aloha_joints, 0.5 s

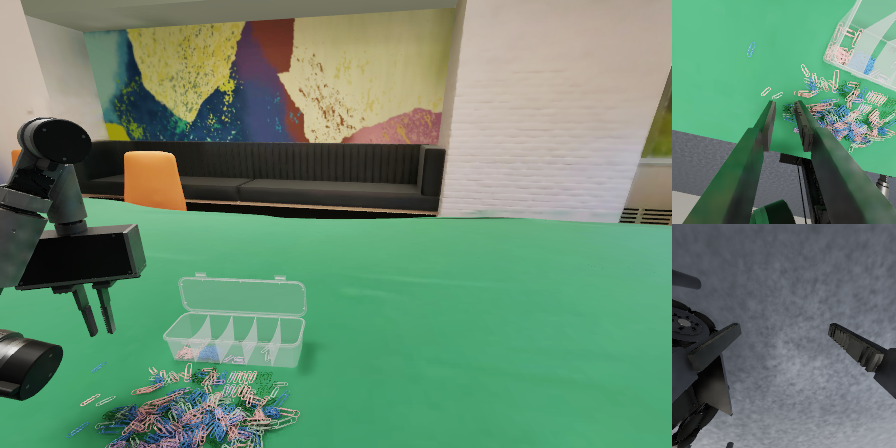R joints 68 -80 -88 -82 8 55 -5, 180 -378 -498, 10 -5 -99, 5 -100 6, 92. L joints -165 -82 110 -80 -43 148 -50, 539 401 139, -1 0 -100, 25 -97 0, 19. Torso joints 343. Base. Head 0 19. Camera 127 -1 467, 95 0 -33, 0 -100 0
[-2.886, -1.429, 1.915, -1.398, -0.747, 2.584, -0.870, 0.21, 1.186, -1.401, -1.539, -1.428, 0.139, 0.953, -0.083, 1.00, 0.343, 0.000, 0.000, 0.000, 0.000, 0.330]

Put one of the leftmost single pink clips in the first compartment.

[-2.886, -1.429, 1.915, -1.398, -0.747, 2.584, -0.870, 0.21, 1.186, -1.401, -1.539, -1.428, 0.139, 0.954, -0.084, 1.00, 0.343, 0.016, -0.008, 0.000, 0.000, 0.331]
